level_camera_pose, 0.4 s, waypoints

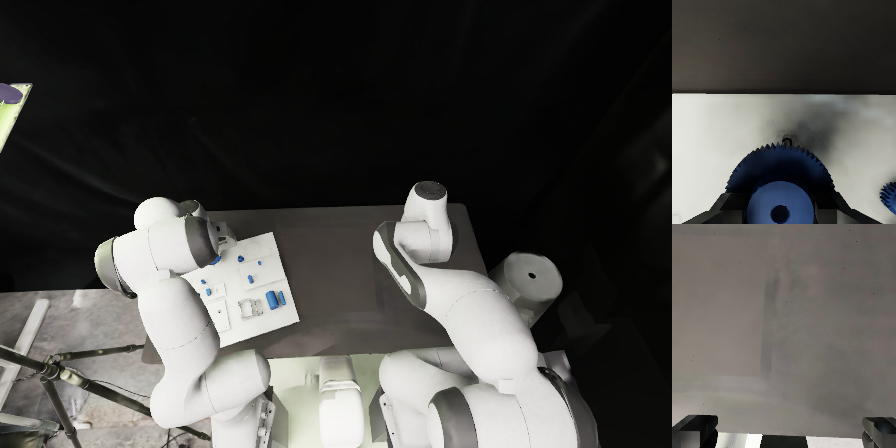R 213 897 522, 1 100 1, 100 -1 8, 78. L -443 1144 655, -2 100 -1, 94 2 35, 33. Camera 1208, 1 82 57, 100 -1 0
R553724381501600501600499508078 L389786414498600499594502535033

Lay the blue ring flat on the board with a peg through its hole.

L389788411500600500594500533028
